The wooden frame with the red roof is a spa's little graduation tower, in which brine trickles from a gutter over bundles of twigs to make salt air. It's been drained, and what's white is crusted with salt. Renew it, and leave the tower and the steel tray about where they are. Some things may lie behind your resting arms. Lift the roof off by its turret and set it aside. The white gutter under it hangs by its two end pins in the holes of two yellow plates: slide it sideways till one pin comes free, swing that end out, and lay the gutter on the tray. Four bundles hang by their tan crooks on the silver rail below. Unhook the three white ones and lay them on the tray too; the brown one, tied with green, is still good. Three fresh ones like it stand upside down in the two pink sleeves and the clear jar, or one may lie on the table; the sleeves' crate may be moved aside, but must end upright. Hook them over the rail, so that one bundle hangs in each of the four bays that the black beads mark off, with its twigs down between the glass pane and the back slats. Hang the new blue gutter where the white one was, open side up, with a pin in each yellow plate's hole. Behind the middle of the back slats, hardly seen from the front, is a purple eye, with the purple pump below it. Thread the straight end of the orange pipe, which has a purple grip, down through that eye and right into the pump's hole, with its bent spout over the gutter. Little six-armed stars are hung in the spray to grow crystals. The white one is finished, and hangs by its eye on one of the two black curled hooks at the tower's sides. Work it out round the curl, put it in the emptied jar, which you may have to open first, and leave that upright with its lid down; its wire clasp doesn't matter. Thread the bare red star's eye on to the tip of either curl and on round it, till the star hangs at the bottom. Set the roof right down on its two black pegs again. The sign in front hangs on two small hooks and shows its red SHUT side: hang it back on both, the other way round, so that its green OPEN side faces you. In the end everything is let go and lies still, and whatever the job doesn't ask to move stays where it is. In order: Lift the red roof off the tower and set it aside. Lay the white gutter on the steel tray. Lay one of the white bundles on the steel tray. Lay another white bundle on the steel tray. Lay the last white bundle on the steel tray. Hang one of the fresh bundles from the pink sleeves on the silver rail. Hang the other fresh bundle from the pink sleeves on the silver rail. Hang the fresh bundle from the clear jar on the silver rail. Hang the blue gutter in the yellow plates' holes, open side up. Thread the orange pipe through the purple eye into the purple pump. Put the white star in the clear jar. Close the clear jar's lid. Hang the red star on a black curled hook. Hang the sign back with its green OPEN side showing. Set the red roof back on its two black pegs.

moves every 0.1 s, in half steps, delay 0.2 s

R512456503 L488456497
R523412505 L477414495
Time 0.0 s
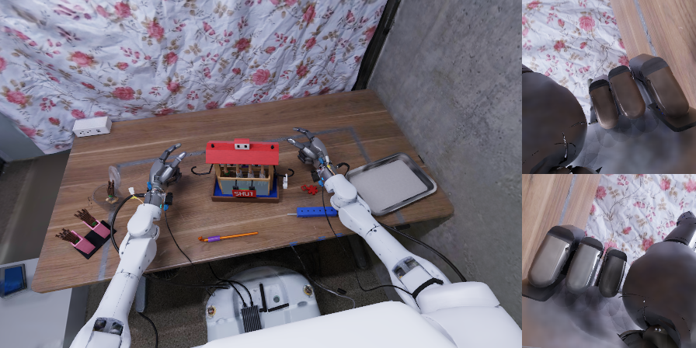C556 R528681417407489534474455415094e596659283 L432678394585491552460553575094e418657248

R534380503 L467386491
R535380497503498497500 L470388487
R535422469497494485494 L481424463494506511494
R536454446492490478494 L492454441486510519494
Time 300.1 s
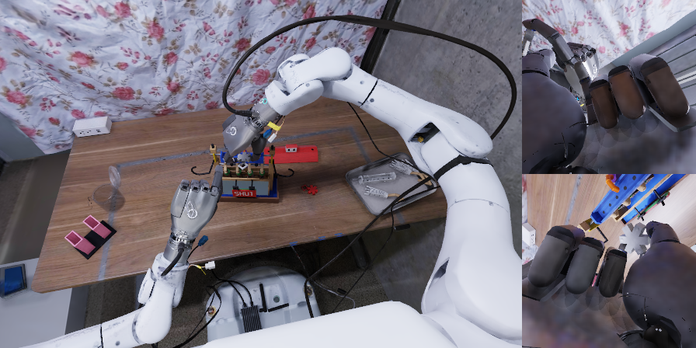C556 R486645365505596526600496496031e589595333 L473634342497530595500405530026e390627233

R462492494492496510490e474516505
R465492492492496509490e474516505
R471494492494498509490
R477494495494498507490
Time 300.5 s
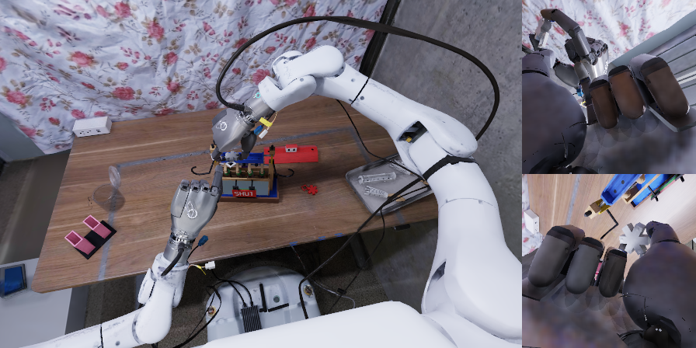C556 R479643364498598522600502498031e585597334 L473634342497530595500405530026e390627233

R482496496495498505490
R484496497
R484496497497498503490
R484496497497498505490
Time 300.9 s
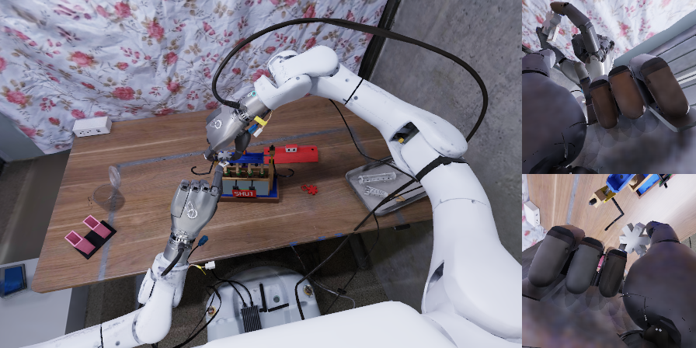C556 R475642364495598519600506499031e582598334 L473634342497530595500405530026e390627233

R484496497497500505490
R491498496
R497500497
hold
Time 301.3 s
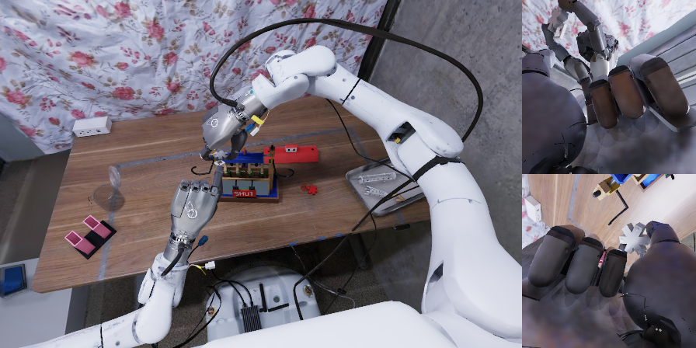C556 R473641363492598517600508499031e581598334 L473634342497530595500405530026e390627233

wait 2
L499504516
L500510531500498498500
L498508536501498496500
L499506533
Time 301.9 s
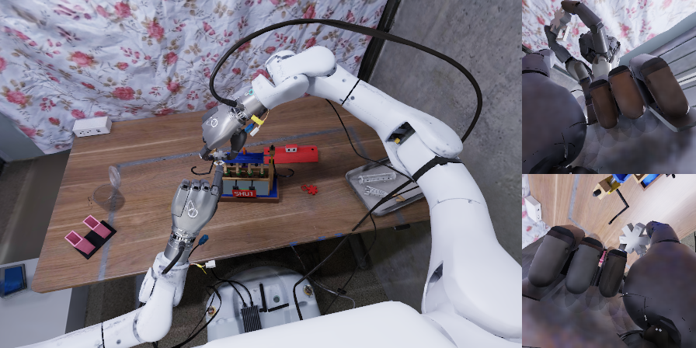C556 R473641363492598517600509499031e581598334 L473636345497530595500405530026e391628234

L498502526
L499498516
L499498514500500498500
L501500515
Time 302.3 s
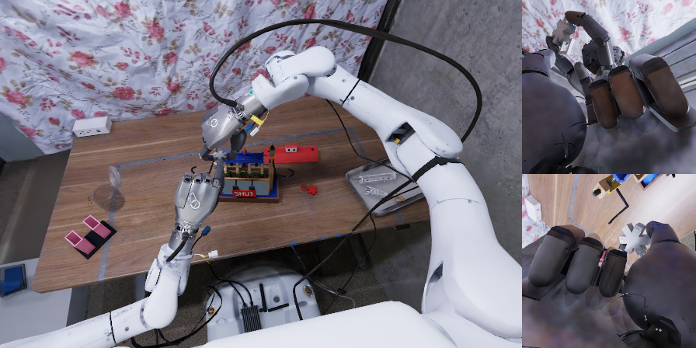C556 R473641363491598517600509499030e581599334 L473637350497530595498405530026e392631237

L501502516
L499502516
L499500516500500498500e506512499
L499498512e507512497
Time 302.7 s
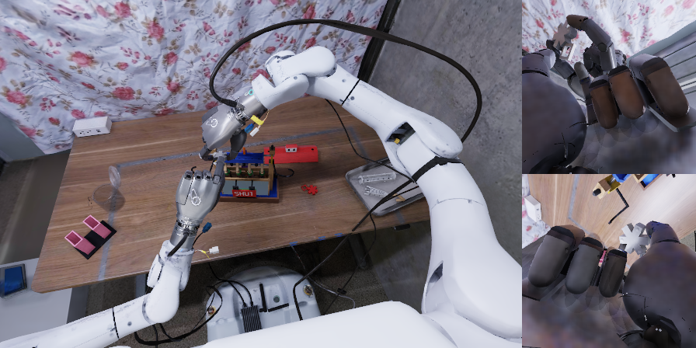C556 R473641363491598517600509499030e581599334 L473638352497531595497405531026e393632238

L497500505
hold
hold
hold
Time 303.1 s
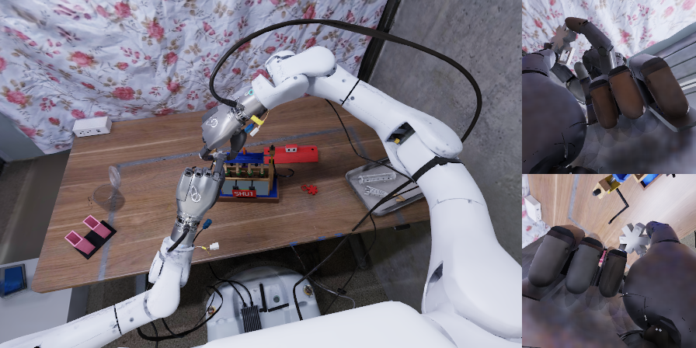C556 R473641363491598517600509499030e581599334 L473638354498531595496405530026e394633238

L500502502500500500473
L500502502500500500473
hold
hold
